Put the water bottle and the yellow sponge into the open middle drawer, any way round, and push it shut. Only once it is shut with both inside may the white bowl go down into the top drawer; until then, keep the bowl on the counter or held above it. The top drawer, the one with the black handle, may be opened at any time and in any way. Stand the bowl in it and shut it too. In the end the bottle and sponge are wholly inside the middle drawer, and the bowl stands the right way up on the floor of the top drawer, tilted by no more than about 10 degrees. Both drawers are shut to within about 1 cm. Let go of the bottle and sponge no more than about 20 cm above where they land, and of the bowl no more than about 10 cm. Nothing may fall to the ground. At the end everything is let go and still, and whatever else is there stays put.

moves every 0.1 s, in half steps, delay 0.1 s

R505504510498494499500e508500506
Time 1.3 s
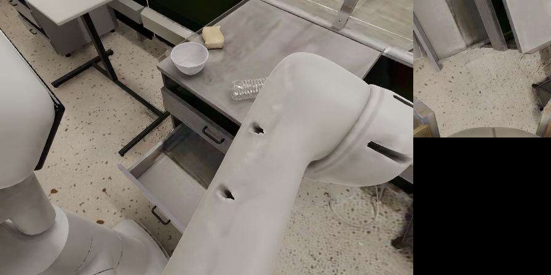C558 R531604295506596527411517457170e458569220

R522514539494482492500e530502523
R539526580487464481500e561506549
R550538626482446474500e584512577
R549546662479432472500e595514604
R540552694476426469500e596518628
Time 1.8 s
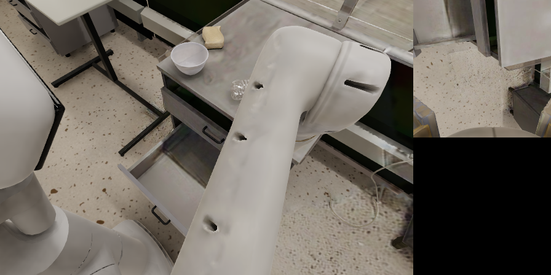C558 R541611316516597518437524426170e470570233

R526550711474424465500e586522643
R507548718474422465500e569524650
R485544710476428469500e552524646
R474538685481440473500e533524631
R471530646484454479500e518520602
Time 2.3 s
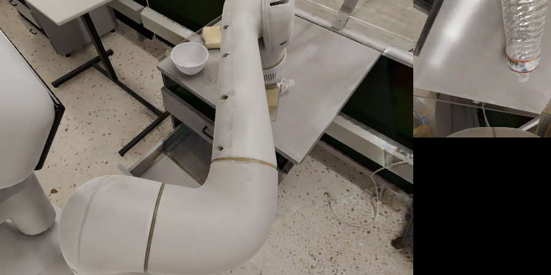C558 R543622364535592514501514401170e486575263

R475518591490470487500e508512565
R486510538497488495500e504506527
R497502510
hold
hold
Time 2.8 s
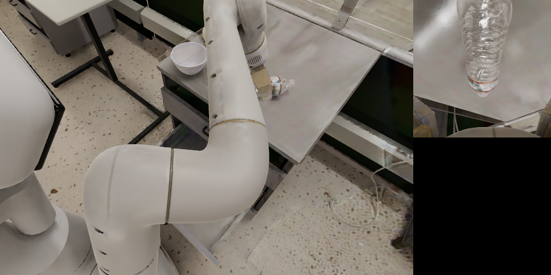C558 R540624375539591515514510402170e488577274

hold
R503512503500500500460
R507522504500502500460
R509528502499502502467
R509530502499500502477
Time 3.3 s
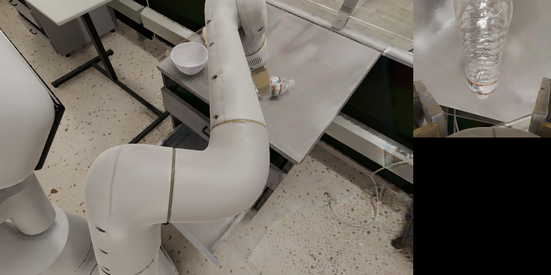C558 R541627376539591515514510401127e488578275

R507530501500500500486
R504524501500500500494
R504524501e495494506
R507528504e496496507
R504516501
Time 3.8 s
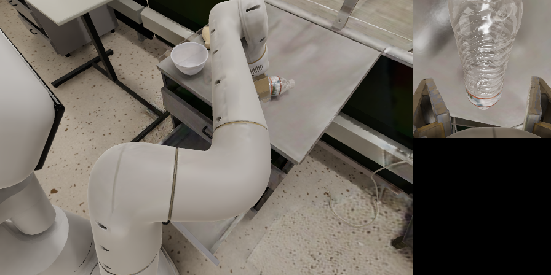C558 R542634376539591515514510401114e489578275

R504518501
R509526502
R507524501
R504524501
R506526502
